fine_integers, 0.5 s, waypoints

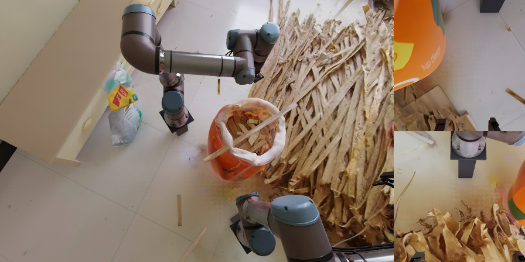R 440 -419 724, -26 0 -96, 0 100 0, 87. L 402 284 547, -5 -4 -100, 0 100 -4, 46. Camera -113 -28 1490, 14 22 -97, 85 -53 0
44019,-41913,72409,55,-28758,-64,8718,40188,28410,54722,47,-30885,647,4595

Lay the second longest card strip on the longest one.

44019,-41913,72409,54,-28760,-65,8724,38852,46763,44610,41,-31315,204,4623
